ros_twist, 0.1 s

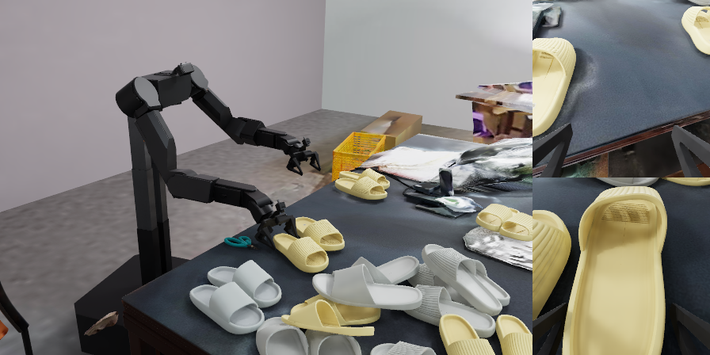R 629 -320 21, 71 -43 -56, -52 -85 0, 99. L 570 212 98, 71 -49 -50, -57 -82 0, 100. Camera 1077 -1726 795, -32 88 -34, 94 34 0

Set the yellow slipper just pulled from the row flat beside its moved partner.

right_twist: {linear: {x: -0.114, y: 0.076, z: 0.156}, angular: {x: -0.05, y: -0.01, z: -0.04}}
right_gripper: {position: 0.100}
left_twist: {linear: {x: 0.000, y: 0.000, z: 0.000}, angular: {x: 0.00, y: 0.00, z: 0.00}}
left_gripper: {position: 0.100}
